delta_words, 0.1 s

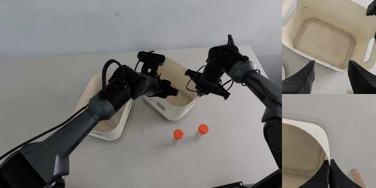R 230 580 361, 3 100 8, 77 3 -64, 3. L 59 504 336, 38 80 46, 89 -18 -42, 47. Camera 733, 0 85 52, 100 0 0

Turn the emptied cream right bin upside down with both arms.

R right 11 up 7 away 10 tipaway 2 ccw 13 tipleft 2 close 3 L left 21 down 8 away 30 ccw 4 tipleft 4 close 7
